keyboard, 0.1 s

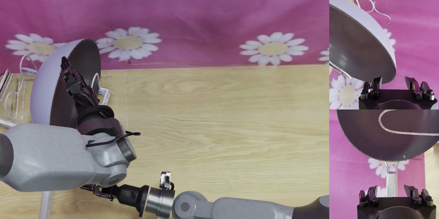R -229 1167 209, -97 -6 23, -4 100 7, 64. L -217 1004 446, -38 39 84, -37 -89 25, 55. Camera 1334, 0 95 32, 100 0 0

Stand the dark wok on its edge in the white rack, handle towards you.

R> d10 s3 L> d6 r5 s7
